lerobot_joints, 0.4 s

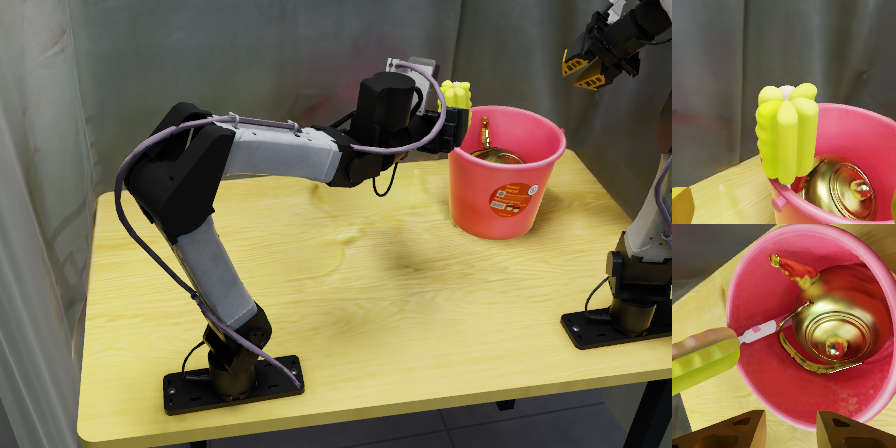R joints -16 80 96 -85 -33 18, 281 -294 301, 44 46 -77, -31 -73 -61, 19. L joints -64 74 49 17 -23 -8, 244 -39 284, 75 -64 -14, -64 -76 8, 81. Camera -731 306 852, 78 -16 -61, -20 -98 0
{"right_j1.pos": -15.5, "right_j2.pos": 79.5, "right_j3.pos": 95.9, "right_j4.pos": -85.5, "right_j5.pos": -33.4, "right_j6.pos": 18.3, "right_grip.pos": 20, "left_j1.pos": -64.0, "left_j2.pos": 74.5, "left_j3.pos": 48.7, "left_j4.pos": 17.0, "left_j5.pos": -22.9, "left_j6.pos": -8.1, "left_grip.pos": 87}

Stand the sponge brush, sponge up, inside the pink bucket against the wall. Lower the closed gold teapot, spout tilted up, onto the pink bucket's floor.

{"done": true}
